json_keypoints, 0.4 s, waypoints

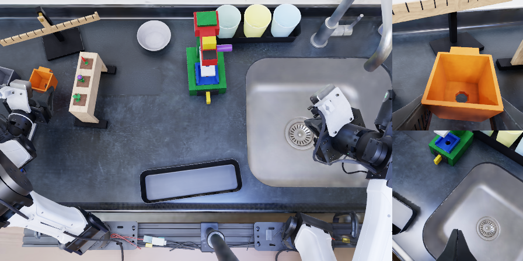R 237 -235 237, 47 37 -80, 61 -79 0, 0. L 380 421 62, 92 -19 -34, -20 -98 -1, 53. Camera 60 0 885, 24 0 -97, 1 -100 0
{"right": {"points": [180.3, -279.9, 333.0, 230.7, -227.4, 237.1, 243.0, -243.2, 237.0]}, "left": {"points": [269.7, 444.3, 102.2, 372.8, 385.5, 61.5, 387.8, 457.4, 62.1]}}

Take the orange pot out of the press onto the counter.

{"right": {"points": [180.3, -279.9, 333.0, 230.8, -227.3, 237.2, 243.1, -243.1, 237.0]}, "left": {"points": [270.5, 444.4, 78.0, 378.1, 406.6, 37.3, 384.5, 438.1, 37.6]}}
